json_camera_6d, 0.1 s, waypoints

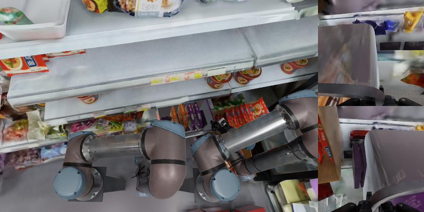R 373 111 1237, -39 -31 87, -92 20 -34, 11. L 23 179 1203, -2 -41 91, -99 10 3, 9. Camera 1934, 2 -41 -91
{"right": {"position": [0.373, 0.111, 1.237], "rotation": [0.063, 0.930, 0.362, -0.919, 0.196, -0.342], "gripper": 0.011}, "left": {"position": [0.023, 0.179, 1.203], "rotation": [0.099, 0.906, 0.412, -0.995, 0.098, 0.025], "gripper": 0.009}}

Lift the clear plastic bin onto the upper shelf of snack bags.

{"right": {"position": [0.367, 0.094, 1.244], "rotation": [0.060, 0.929, 0.364, -0.918, 0.195, -0.345], "gripper": 0.000}, "left": {"position": [0.022, 0.160, 1.209], "rotation": [0.110, 0.904, 0.414, -0.994, 0.103, 0.038], "gripper": 0.000}}
